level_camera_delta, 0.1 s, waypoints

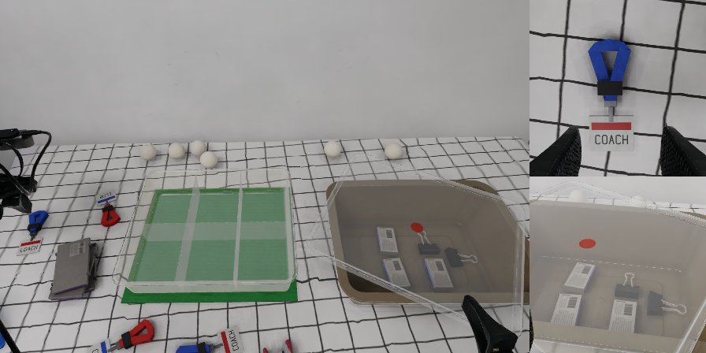R 293 401 163, -10 33 94, 99 -3 12, 100. L -462 453 362, -8 97 23, 98 3 20, 42. Camera 546, -2 73 69, 100 3 0

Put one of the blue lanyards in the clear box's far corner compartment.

L496509503498499497499
